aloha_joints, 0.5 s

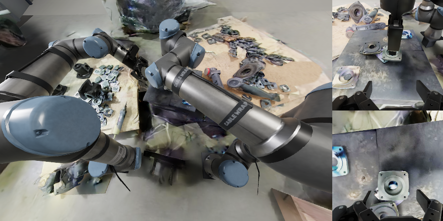R joints -43 -103 -86 -80 88 -117, 508 -11 58, 3 -2 -100, 29 96 -1, 87. L joints -78 -103 -89 -101 47 123, 544 128 82, -16 -73 -67, -98 22 0, 88. Camera 96 -23 567, 38 5 -93, 5 -100 -3
[-1.368, -1.805, -1.559, -1.769, 0.825, 2.145, 1.00, -0.757, -1.806, -1.496, -1.401, 1.537, -2.039, 1.00]

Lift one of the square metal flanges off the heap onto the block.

[-1.368, -1.805, -1.559, -1.769, 0.825, 2.145, 1.00, -0.757, -1.818, -1.544, -1.339, 1.538, -2.040, 1.00]
